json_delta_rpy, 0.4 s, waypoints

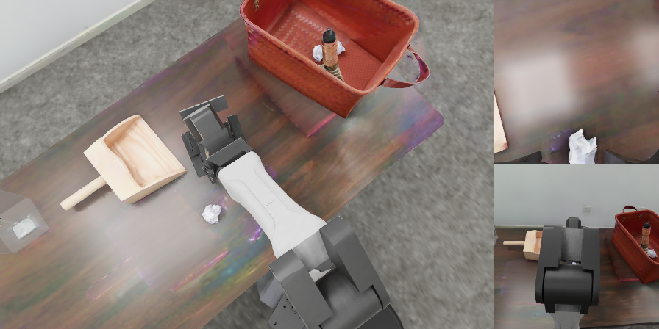R 147 323 31, 27 42 -87, 83 -56 -1, 74. Camera 13 162 757, 21 13 -97, 55 -84 0

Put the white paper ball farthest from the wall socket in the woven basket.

{"arm": {"position": {"x": 1.3, "y": -1.0, "z": -11.6}, "rotation": {"roll": -1.3, "pitch": 0.7, "yaw": 0.5}}}
